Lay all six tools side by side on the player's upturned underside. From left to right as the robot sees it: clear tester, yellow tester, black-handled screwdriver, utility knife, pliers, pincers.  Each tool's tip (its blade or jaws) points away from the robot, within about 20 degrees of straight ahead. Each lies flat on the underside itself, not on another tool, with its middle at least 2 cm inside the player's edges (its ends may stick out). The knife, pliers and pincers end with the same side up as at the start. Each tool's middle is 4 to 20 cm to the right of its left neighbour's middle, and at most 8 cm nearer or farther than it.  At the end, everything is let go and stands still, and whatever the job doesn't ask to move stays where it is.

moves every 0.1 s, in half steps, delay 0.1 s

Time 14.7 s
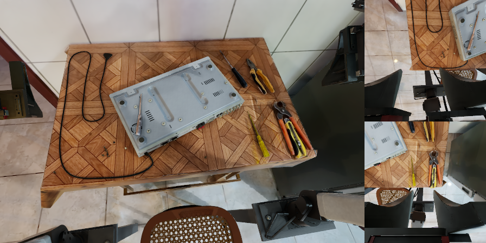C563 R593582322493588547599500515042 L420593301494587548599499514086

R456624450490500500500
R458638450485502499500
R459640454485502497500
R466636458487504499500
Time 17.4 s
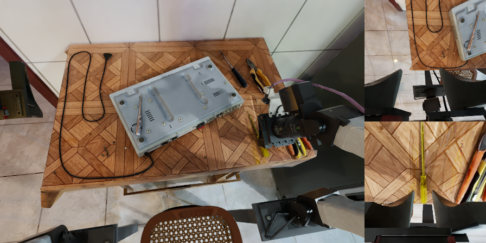C563 R580643308494594534598500518040 L420593301494587548599499514086

R502526498
R502520498
R502512498
R501510496
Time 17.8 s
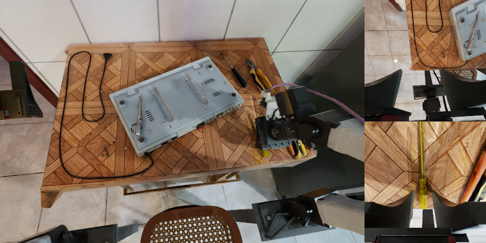C563 R580646308494594534598500518040 L420593301494587548599499514086

R501510494
R501510494
R502510491
R502510491
R502510491
R500510492
R503504493496500499460
R503498493496500499460
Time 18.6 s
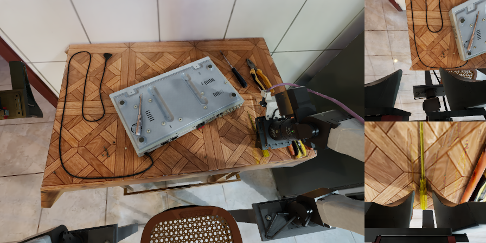C563 R579646308494594535598500518029 L420593301494587548599499514086

R502498491494500499482
R501498494496500499485
R501496494496500499485
R501498494496500499485
R501496494
R501496496
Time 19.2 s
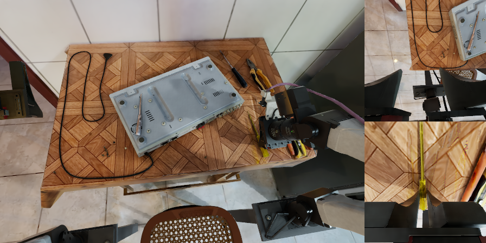C563 R579646308494594535598500518016 L420593301494587548599499514086

R500496498
R498496502
R498496502
R499496504
